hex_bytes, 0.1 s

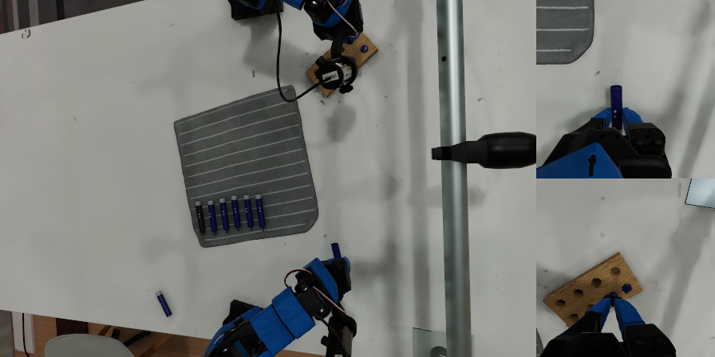R -69 601 190, 11 99 -6, 98 -10 18, 5. L -87 620 -183, 7 100 6, 97 -8 22, 11. Camera 665, -34 94 -7, 94 34 0

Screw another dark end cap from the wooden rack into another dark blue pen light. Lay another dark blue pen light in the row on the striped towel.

7C77D07EA7D47B982FFFF8407E87F67F980F7F3FFF
